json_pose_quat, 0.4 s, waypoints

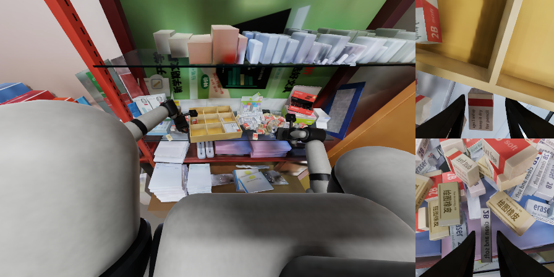R 564 -361 24, 74 -4 -68, -12 -99 -7, 23. L 611 201 21, 20 -22 -95, -91 -39 -10, 43. Base. Camera 63 60 512, 69 0 -72, 0 -100 0
{"right": {"position": [0.564, -0.361, 0.024], "rotation": [0.009, -0.913, 0.068, -0.402], "gripper": 0.023}, "left": {"position": [0.611, 0.201, 0.021], "rotation": [0.037, 0.822, -0.549, 0.146], "gripper": 0.043}, "base": [0.000, 0.000, 0.000]}

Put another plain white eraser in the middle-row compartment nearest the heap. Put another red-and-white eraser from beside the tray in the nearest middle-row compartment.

{"right": {"position": [0.567, -0.360, 0.024], "rotation": [0.013, -0.913, 0.066, -0.403], "gripper": 0.000}, "left": {"position": [0.612, 0.201, 0.018], "rotation": [0.038, 0.823, -0.547, 0.146], "gripper": 0.000}, "base": [0.000, 0.000, 0.001]}
